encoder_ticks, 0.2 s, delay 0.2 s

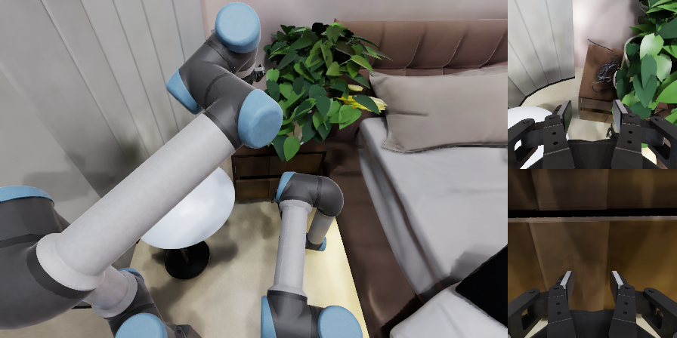R joints -193 -10 99 -250 -78 -4, 710 -219 110, 95 0 -31, 0 -100 0, 42. L joints -233 -93 72 -98 -56 -55, 538 -8 843, 69 3 -72, 15 -98 11, 46. Camera -105 -23 1187, 68 -3 -73, -4 -100 0
-145,1934,3176,-799,1162,1999,42,-602,995,2865,938,1415,1420,46

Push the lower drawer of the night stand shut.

-141,1934,3166,-790,1160,2002,42,-602,995,2865,938,1415,1420,46
